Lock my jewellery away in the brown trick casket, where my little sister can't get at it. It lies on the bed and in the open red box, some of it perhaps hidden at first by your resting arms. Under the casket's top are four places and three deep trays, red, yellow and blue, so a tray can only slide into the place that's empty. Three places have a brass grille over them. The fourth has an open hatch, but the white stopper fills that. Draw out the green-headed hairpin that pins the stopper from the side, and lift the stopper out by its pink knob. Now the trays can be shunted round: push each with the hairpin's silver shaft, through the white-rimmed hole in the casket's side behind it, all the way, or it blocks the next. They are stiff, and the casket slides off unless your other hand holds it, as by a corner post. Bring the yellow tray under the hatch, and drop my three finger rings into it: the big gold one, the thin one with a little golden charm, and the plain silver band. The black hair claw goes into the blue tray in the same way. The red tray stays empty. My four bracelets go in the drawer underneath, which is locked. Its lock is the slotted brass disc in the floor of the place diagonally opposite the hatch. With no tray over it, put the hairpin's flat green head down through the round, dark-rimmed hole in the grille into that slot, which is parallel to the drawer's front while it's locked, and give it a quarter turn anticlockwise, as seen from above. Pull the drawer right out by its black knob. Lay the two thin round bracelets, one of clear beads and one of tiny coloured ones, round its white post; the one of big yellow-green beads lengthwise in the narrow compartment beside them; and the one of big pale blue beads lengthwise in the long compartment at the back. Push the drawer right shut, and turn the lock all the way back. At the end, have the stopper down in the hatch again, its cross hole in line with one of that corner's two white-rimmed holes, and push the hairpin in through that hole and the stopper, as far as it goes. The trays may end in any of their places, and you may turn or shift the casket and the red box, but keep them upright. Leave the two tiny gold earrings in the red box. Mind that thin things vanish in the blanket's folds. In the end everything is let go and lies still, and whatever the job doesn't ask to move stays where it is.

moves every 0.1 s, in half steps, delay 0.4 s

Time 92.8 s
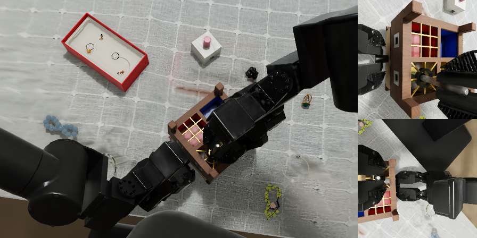C575 R515687282463588470437499577009e588568269 L501715281548579539564500423015e409608278

hold
hold
R498500502500500500540 L486500488
R500500502500500500540 L472500476
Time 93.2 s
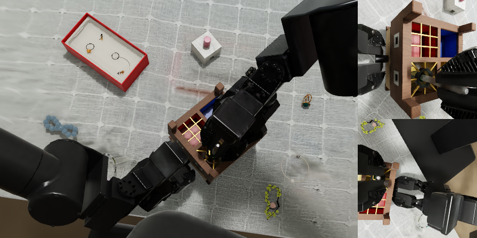C575 R515687282468588464424500565009e585570271 L501715281548579539564500423015e409608277

R498498500500500500540 L455502459
R498498502500500500540 L445504448
R506464511500500500533e521490491 L440504443
R513430518500500500522e531470481 L440506443
R534440523501508504511 L440506443
R556466517501514504500 L440506441
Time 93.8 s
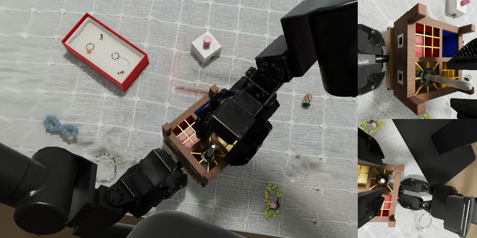C575 R515687282469588464424500566049e585570271 L496714277548578540564500423015e405608275

R583514500496522503500 L445506446
R588542494497526505500 L449506452
R599552486495528505500 L461508460
R603544483495526505500 L468508467
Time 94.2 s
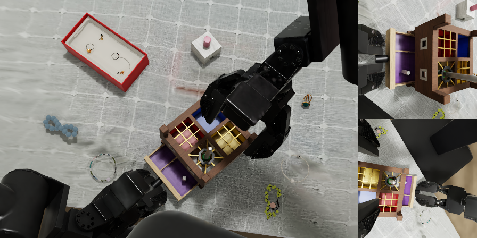C575 R521678285467587464427500568077e592567267 L485714268548578540564500423015e396606268

R602542489497526505500 L480506477
R600546492497526505500 L487506482
R592562491497526505500 L494506487
R584574492499526504500 L494506487
